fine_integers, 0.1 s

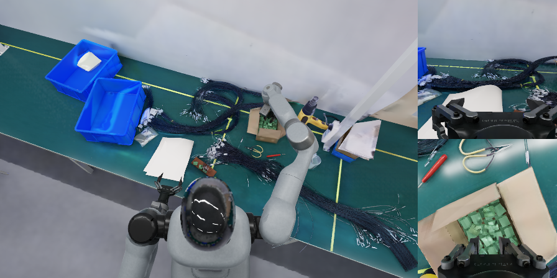R 668 -335 131, 7 -13 -99, 58 81 -7, 31. L 306 208 168, 95 -18 -24, -18 -98 1, 102. Camera -119 -12 1398, 46 2 -89, 3 -100 -1
66772,-33466,13146,9105,28862,-1584,3087,30557,20821,16845,23776,-2060,18569,10180

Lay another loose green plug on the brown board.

67428,-33954,10440,9752,28613,-1309,3170,30557,20821,16845,23776,-2060,18569,10180
